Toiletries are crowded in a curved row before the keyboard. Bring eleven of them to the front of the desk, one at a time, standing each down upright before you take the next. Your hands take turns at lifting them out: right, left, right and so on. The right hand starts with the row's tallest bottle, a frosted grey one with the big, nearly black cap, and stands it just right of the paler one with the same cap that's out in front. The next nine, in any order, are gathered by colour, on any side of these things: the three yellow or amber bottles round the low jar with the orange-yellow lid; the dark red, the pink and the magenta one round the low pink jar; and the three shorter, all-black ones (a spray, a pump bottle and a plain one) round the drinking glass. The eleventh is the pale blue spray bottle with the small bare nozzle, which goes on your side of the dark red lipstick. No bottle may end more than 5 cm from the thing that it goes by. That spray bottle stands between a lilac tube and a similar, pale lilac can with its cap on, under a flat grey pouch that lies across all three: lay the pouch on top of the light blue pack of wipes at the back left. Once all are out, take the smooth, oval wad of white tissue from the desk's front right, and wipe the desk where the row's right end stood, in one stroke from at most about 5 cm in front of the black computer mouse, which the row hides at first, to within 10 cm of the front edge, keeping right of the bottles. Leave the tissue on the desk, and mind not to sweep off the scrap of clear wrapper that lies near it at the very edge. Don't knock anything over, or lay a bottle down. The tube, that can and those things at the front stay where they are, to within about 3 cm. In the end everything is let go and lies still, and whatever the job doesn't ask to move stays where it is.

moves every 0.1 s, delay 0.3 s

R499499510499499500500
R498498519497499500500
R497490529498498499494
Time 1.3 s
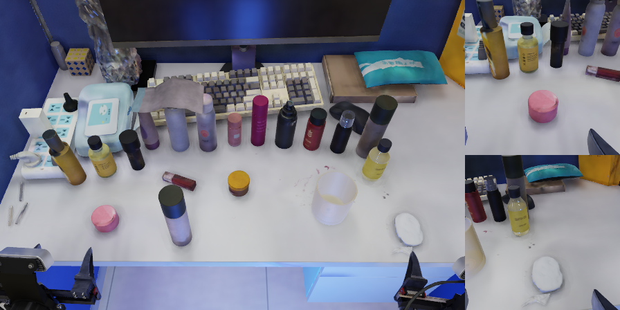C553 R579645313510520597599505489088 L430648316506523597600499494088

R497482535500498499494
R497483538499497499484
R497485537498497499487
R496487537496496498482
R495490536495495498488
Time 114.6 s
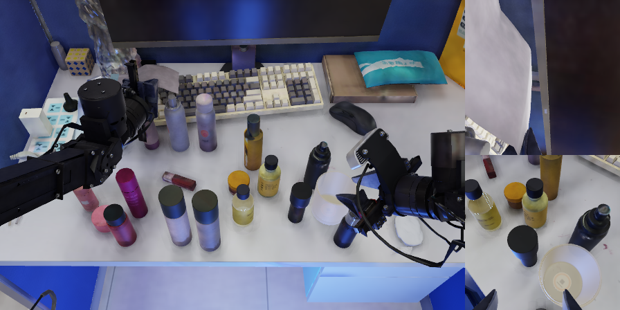C553 R540635335445562555570499571048 L457625398520521596504402520004

R469493521505510504500 L463517516487485494497
R469492522506511504500 L464520516488485494497
R469492522506511504500 L465523515488485494497
R469492522507511504500 L467528515489485494497
R469492522507511504500 L469531514490485494497
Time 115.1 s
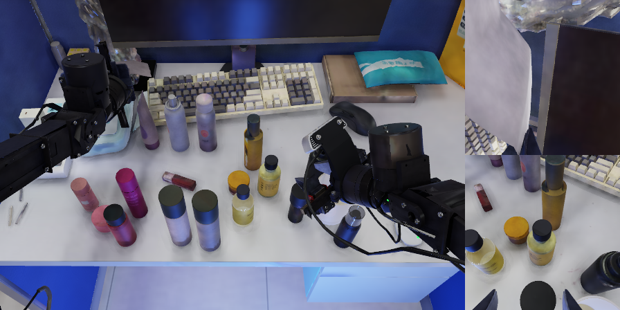C553 R524634344449557564578499563048 L440628407502534594489407534004

R470491522507511505500 L473535512491487494497
R470491522507511505500 L476538511492488495497
R469491522507511504500 L484538507494492497497
R469491521507511504500 L490537503496495499497
R469492520507511504500 L494529501498497500497
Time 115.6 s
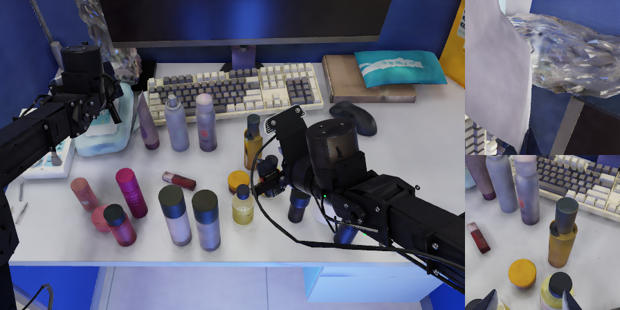C553 R508633353456550575585498552048 L428640414488546588473413541004

R470493520507510504500 L495523500
R470493519507510504500 L495514500
R470492519507510504500 L495508500
R470493518507510503500 L495506499499498500525
R470494518507510503500 L495507499499498500525
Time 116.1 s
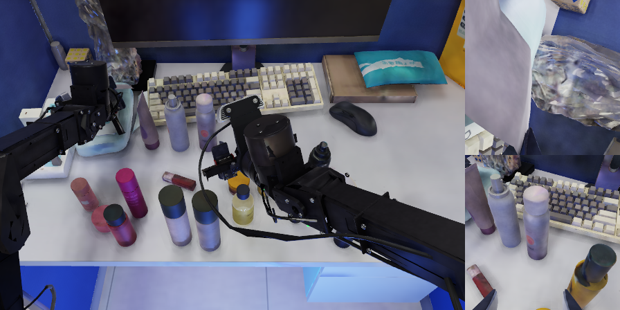C553 R491633362463542583591498541048 L426651415486548586471415543004

R473495516506509503500 L496507499499498501518
R475495515506508503500 L496507498
R479494513505507502500 L498502492
R481495511504506502500 L501496487
R487496508503505501500 L502488485
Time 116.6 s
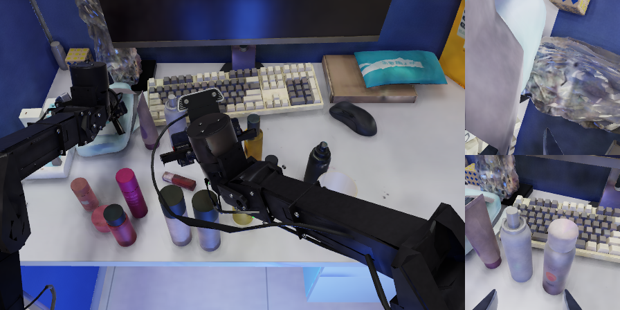C553 R474633372472533590595497531048 L425652415484549586470415543028

R492498506502504501500 L504481486
R495497504502504501500 L504484487
R496497504502504501500 L503489490
R497496503502503501500 L502491492
R498497502501503500500 L501492493
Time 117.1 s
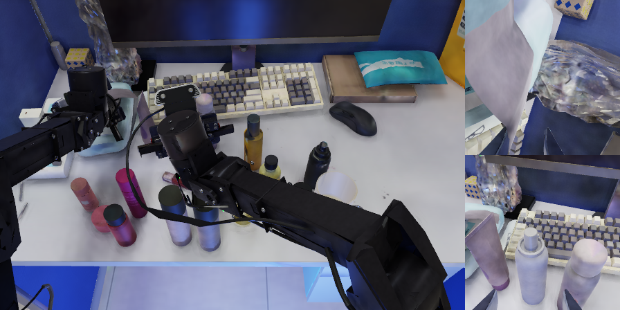C553 R468633375475530592596497528048 L426649409484549586471415544028

R498496502501503500500 L502491493
R498497502501503501500 L502491493
R498497502502503501500 L502492492
R499497502502503501500 L501493494
R500496501 L501495497
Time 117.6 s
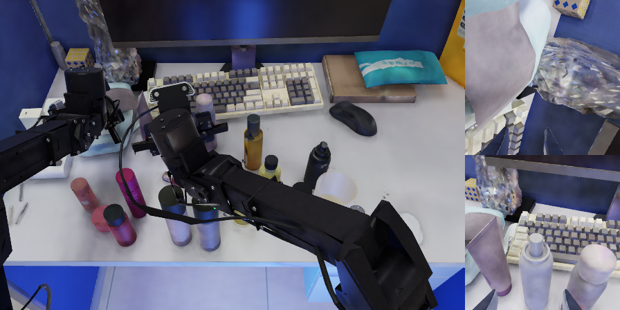C553 R466633376476530592596497527048 L427647406484549586471415543028

R501495500 L501496499
R502495501 L501497499
R502495501 L500497499
R501495500 L501497499
R501496500 L501497499
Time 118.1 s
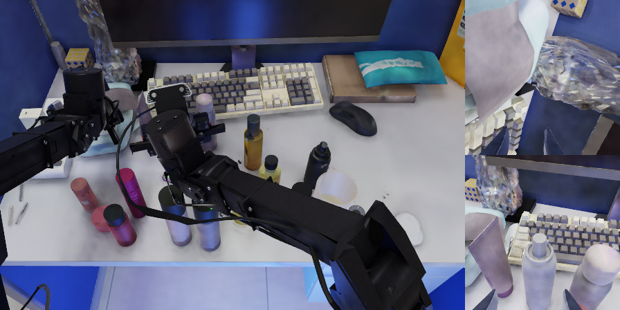C553 R466633376477529593597496525048 L427646405484549586471415543028

R500497500
R500498500
hold
hold
R499504507 L496496494
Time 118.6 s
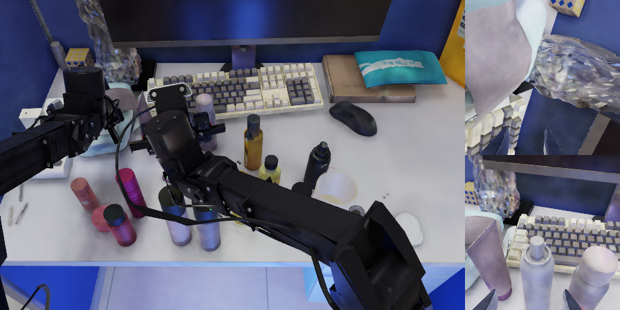C553 R466633377478528593597497524048 L427645404484549586471415543028

R497510513 L491492488
R496517521 L489488485500500500523
R495523525 L488488485500501500523
R495519525 L490491487499501500540
R494515523498499498500 L492493488499501500539
R494512521498499497500 L495494490499502500526
R495512517498498497500 L495495491500502500508
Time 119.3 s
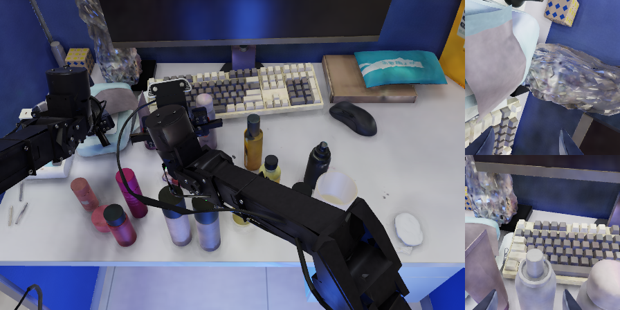C553 R464637386478527594597499523048 L421640398482548586470414542062

R498512510498498497500 L497498495
R499511508498499497500
R498508508
R499508505
R501509502498499498460
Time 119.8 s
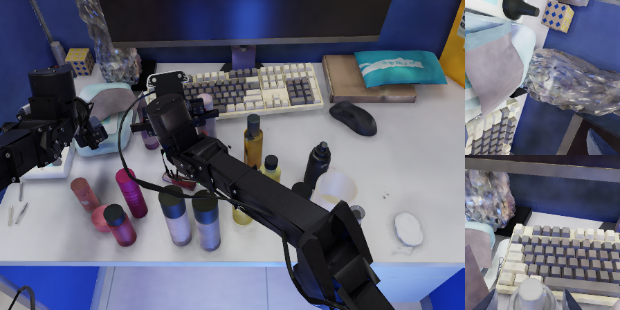C553 R462639394478527594597499523048 L419638394482549586469415542087

R501507501499499498460
R500505501499499498467
R500505500499499498469
R501506500499499498469
R501505500499499499469
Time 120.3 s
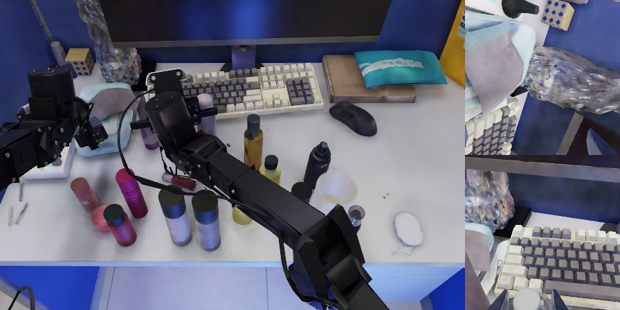C553 R461640395478528594597498523032 L419637394483548586470415542087

R501505500
R501505500
R502502498
R502499496
R502497495
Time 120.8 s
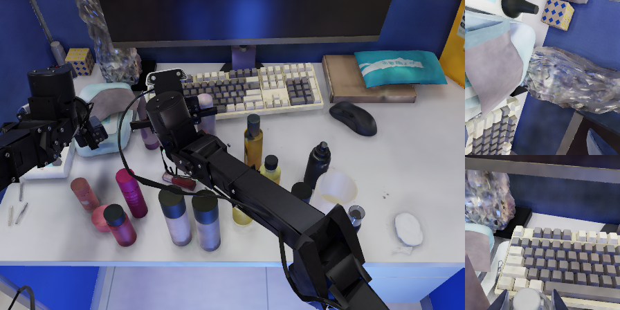C553 R461640395478527594597498524032 L419637394483548586470414542087

R501495495
R500493494
R499493494
R499493496
R498493497
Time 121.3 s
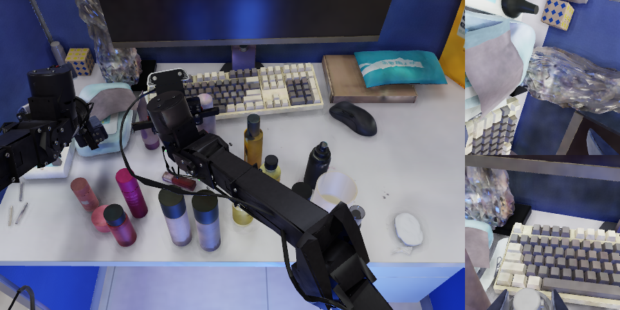C553 R462640394478530593597497524032 L419637394483548586470414542087

R498493498
R498492498
R498493498
R498493498
R499494499
R499494500
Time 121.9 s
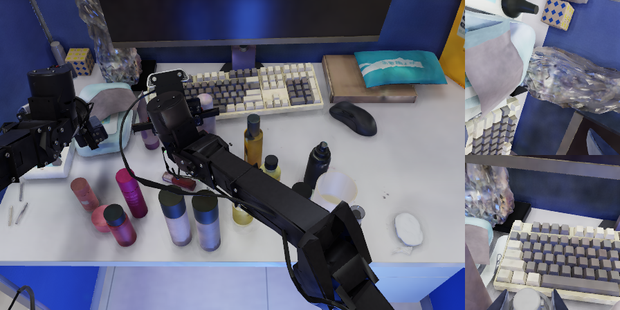C553 R462640393478530593597496524032 L419637394483548586470414542087

R500494501
R500495501
R499495501
R499495501
R500495501
R500497500
R500498500
hold
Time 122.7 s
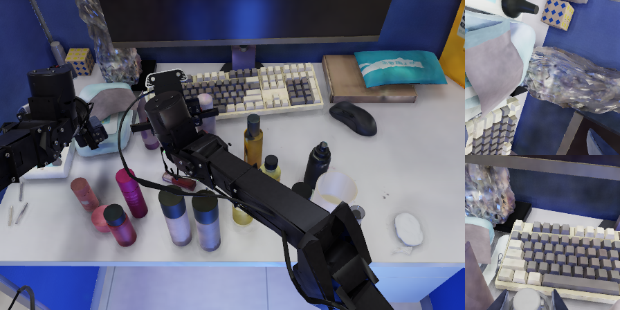C553 R462640393478530593597496524032 L419637394483548586470414542087

hold
hold
hold
hold
hold
